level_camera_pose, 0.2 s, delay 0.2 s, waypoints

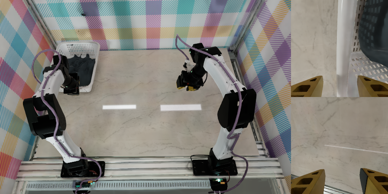R 171 795 517, -33 94 -2, 94 33 1, 39. L -379 852 563, 2 95 31, -4 -31 95, 40. Camera 965, -2 86 51, 100 2 0
R543699379467594498594533501039 L405713391502595531496469595040

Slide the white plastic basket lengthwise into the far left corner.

R543699380467594499594533501040 L404700387501594533497467594040
